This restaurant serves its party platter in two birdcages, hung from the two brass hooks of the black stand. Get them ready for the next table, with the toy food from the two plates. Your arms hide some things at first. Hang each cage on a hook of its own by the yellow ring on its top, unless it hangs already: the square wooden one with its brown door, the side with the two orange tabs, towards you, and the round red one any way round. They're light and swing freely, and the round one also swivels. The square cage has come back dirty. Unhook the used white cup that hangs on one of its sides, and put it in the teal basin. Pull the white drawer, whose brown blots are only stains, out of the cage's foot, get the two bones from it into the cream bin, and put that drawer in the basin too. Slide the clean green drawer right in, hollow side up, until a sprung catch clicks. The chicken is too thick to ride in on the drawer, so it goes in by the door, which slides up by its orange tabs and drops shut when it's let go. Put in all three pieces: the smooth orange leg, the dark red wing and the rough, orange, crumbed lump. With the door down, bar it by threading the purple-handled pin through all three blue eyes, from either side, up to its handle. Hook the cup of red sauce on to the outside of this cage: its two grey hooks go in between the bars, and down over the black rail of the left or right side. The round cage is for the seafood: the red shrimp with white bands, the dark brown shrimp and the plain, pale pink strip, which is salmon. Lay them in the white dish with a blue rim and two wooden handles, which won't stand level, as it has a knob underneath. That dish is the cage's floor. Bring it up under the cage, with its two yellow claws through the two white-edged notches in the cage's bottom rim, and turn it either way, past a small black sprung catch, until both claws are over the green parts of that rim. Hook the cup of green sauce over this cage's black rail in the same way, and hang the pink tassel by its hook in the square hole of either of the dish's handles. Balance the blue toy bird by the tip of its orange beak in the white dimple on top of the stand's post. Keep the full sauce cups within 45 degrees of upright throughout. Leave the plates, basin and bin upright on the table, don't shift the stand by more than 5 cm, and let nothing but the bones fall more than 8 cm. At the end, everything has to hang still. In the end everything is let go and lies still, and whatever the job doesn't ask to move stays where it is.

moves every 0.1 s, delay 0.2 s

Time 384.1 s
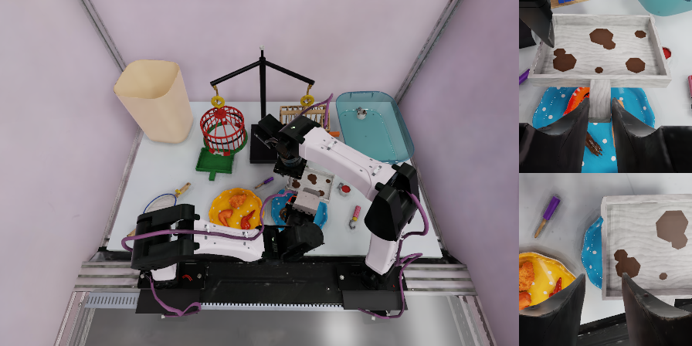C559 R518675351516592537593499463033 L529677330535522591593500464020

R501516501496498502500
R501514500496498502500
R501512499496498502500
R501509499497499502500
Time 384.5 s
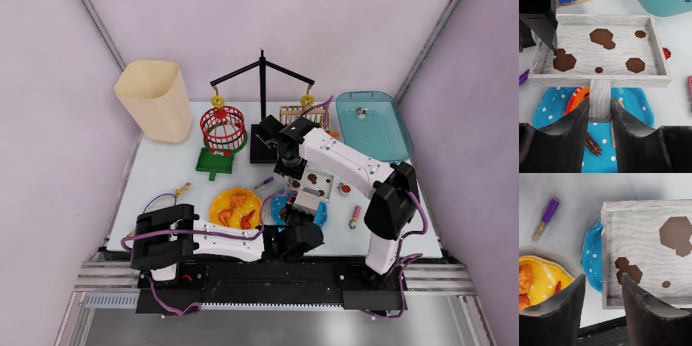C559 R518677352515592536593499463033 L529677330535522591593499464020

R501509498497499502500
R501509497496499501500
R501508497496499501500
R501505498497499501500
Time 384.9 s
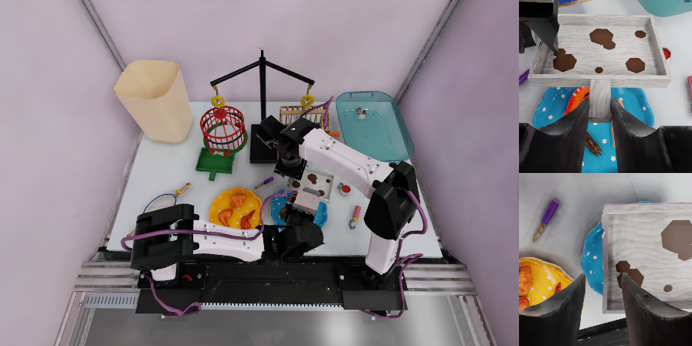C559 R518678353515592536593499463033 L529677330535522591593499464020

R501504499
R500503499
hold
hold
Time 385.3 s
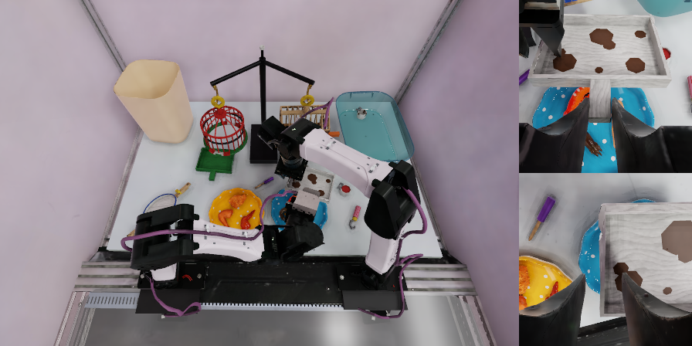C559 R519679352514593533593499464033 L529677330535522591593499464020

hold
hold
R500500500500500500467
R500500500500500500467
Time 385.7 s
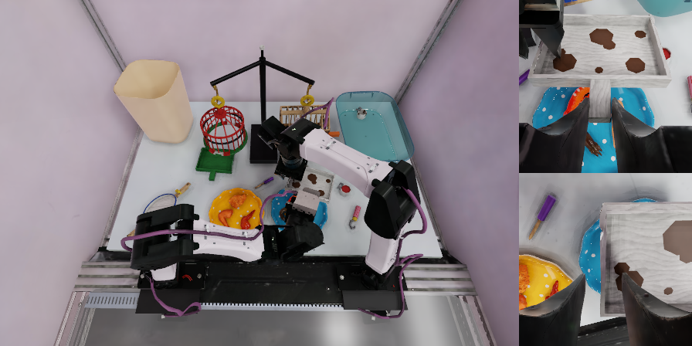C559 R519680352514593533593499464033 L529677330535522591593499464020

R500500500500500500479
hold
hold
hold
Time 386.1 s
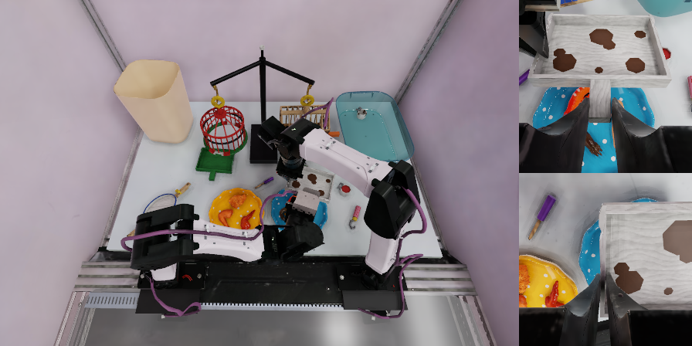C559 R519680352514593533593499464004 L529677330535522591593499464020

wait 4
L500501500500500500526
L500500500500500500526
L501500500500500500524
hold
hold
hold
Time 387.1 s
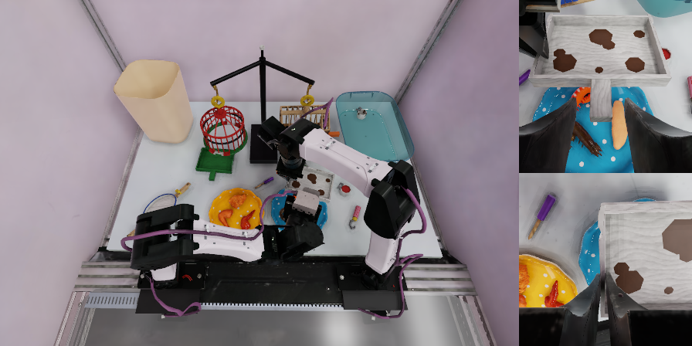C559 R518680352514593533593499464004 L529677330535522591593499465044

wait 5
L497499497500499500500
L493497495500498500500
L490496487
L487496479499499500500
L481496473498501500500
L474499472497502500500
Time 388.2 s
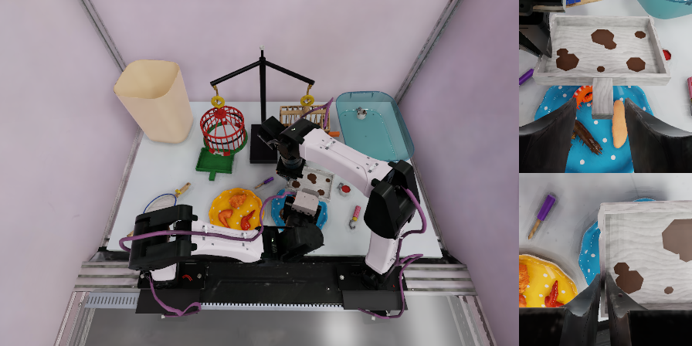C559 R518680352514593533593499465004 L528675329534521592594498466044

L462504483496502502500
L454507494496502502500
L451512507496501504500
L454516514495501505500
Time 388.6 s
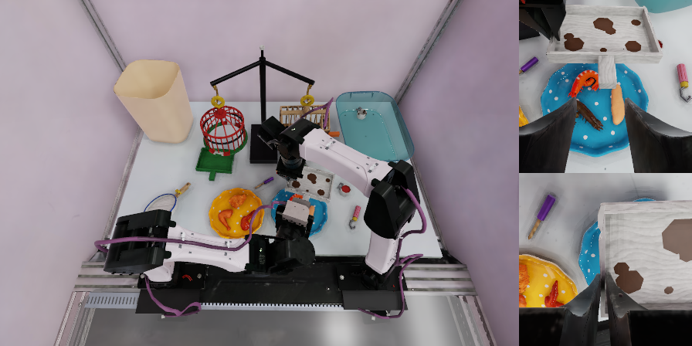C559 R518680352514593533593499465004 L521672321538522590593495463044

L461518519495501505500
L464520521495501506500
L465522522495502508500
L468519523495502507500
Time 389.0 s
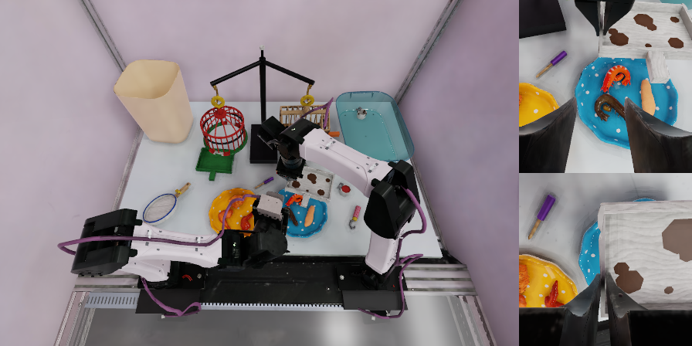C559 R518680352514593533593499465004 L507674325535524590594494465044

R503497500501497500497 L469518525495501506500
R506494501501494500497 L471517525495501505500
R509491501501492500497 L473517524495501505500
R516485503502489501497 L473516525495501504500
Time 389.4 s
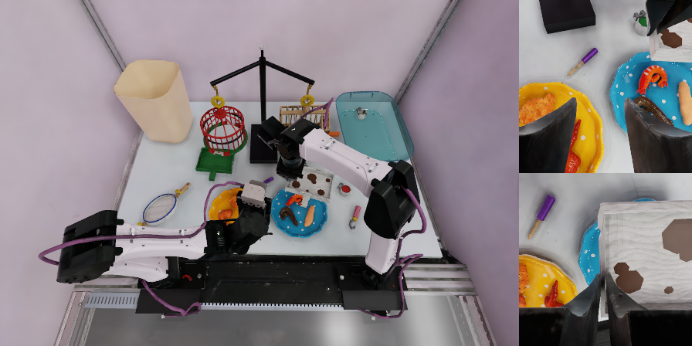C559 R519680352514593533593499465004 L496677333531529591595496469044

R522480503503487502497 L473515526496501503500
R524479502502486503497 L474515525496501503500
R530478504503484503497 L475514525497501502500
R533480506503482503497 L476513526498502501500
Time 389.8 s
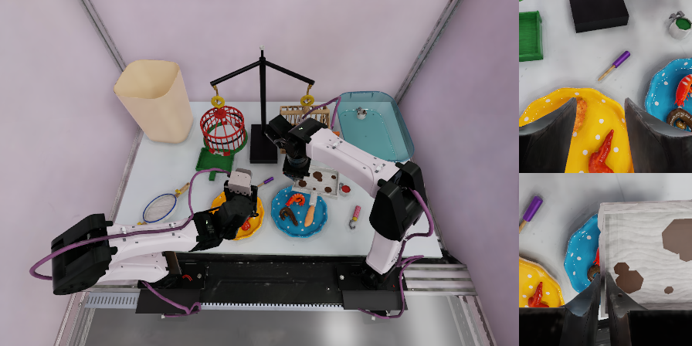C559 R525679352513593533596496472004 L483681343524534591597498476044

R536482507503482503497 L477511526499502500500
R537485510503481503497 L476511526500503499500
R536487514503480503497 L477511526500503499500
R535491515503480503497 L477513525501504499500
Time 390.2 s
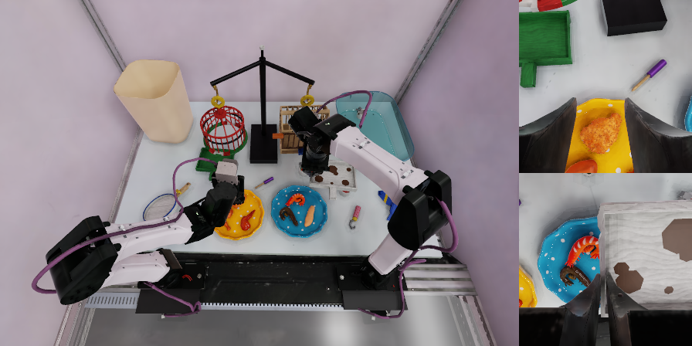C559 R535675353510593534598497481004 L474684351518536591598499481044

R533493518504480503497 L477518523500503500500
R532493520505480503497 L477524521499504501500
R530491522505480503497 L476525519499503502500
R520491519506483503497 L485518514500504501500
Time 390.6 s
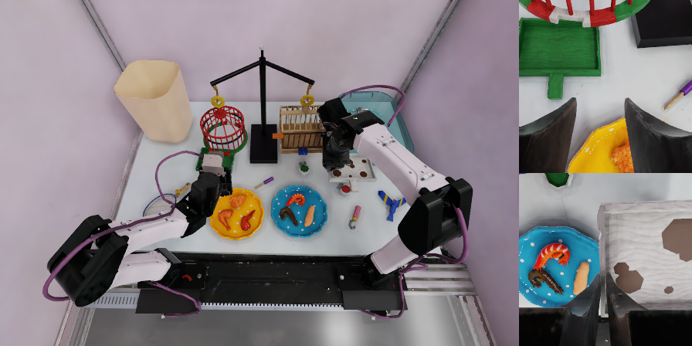C559 R551674358504594535600498494004 L461688361513536592599497487044

R519491522506483503497 L487517511500504501500
R520491527506483503497 L488516510499504501500
R526492532506483503497 L482521510498502501500
R520492530507487503497 L487518506498503501500
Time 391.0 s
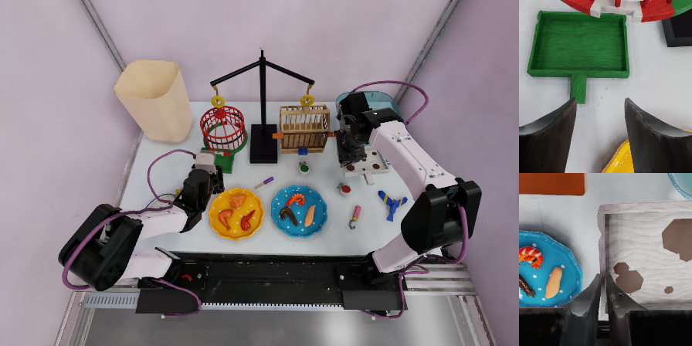C559 R561674362500594535600498506004 L453693365510538592599499489044

R517492535508487503497 L493516503498504501500
R515492538508486503497 L498512502499504500500
R520493545508486503497 L496512502499503500500
R516493540508489503497 L496512501498503501500
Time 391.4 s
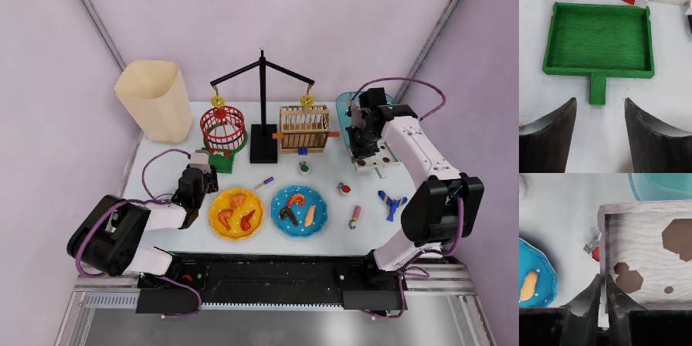C559 R571675367497594535599498514004 L447698367508540591600500492044

R516496539508490502497 L499510499499504501500
R513498541508490502497 L502507499499504500500
R517500548509490503497 L504507499499504500500
R512499540508492503497 L503507498499504500500
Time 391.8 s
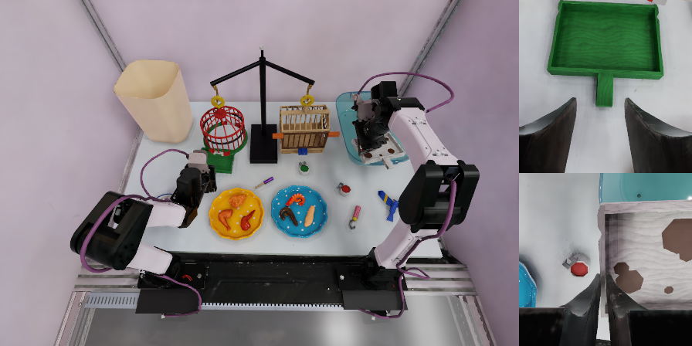C559 R578677375494593535598499520004 L446699368507541591600500492044

R513502540508494503497 L503507498499503500500
R511502541508494502497 L502506498499503500500
R510503546509494503497 L502503499
R512510548509495502497
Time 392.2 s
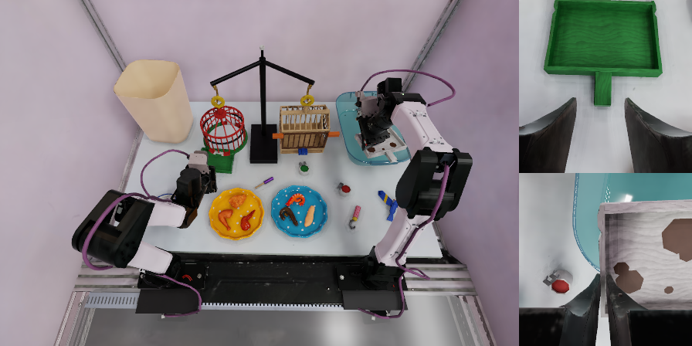C559 R584681384492593535597499524004 L446701368509542591600500491044

R512514546509496502497
R508515540509496502497
R504513536510496502497
R500512529510496502497
